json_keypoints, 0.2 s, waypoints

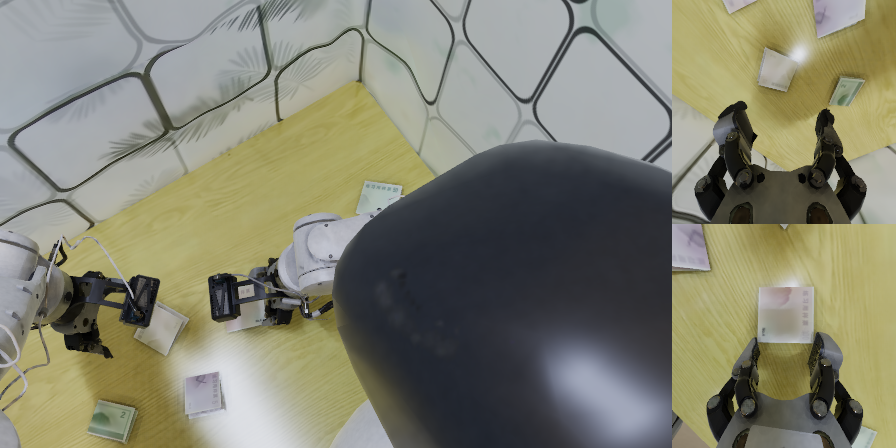R 377 60 28, 18 40 -90, 92 -40 1, 71. L 454 272 119, -15 -19 -97, -77 64 0, 86. Camera 114 87 1049, 29 -19 -94, -55 -84 0
{"right": {"points": [355.1, 11.1, 135.2, 334.9, 77.8, 27.4, 418.6, 41.6, 27.9]}, "left": {"points": [472.5, 294.8, 235.5, 413.5, 305.9, 119.0, 495.0, 238.7, 119.2]}}

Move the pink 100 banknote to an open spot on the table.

{"right": {"points": [356.2, 10.7, 135.1, 337.3, 76.2, 27.4, 416.4, 42.8, 27.5]}, "left": {"points": [473.1, 295.4, 235.3, 413.8, 305.9, 119.1, 494.6, 239.5, 119.0]}}
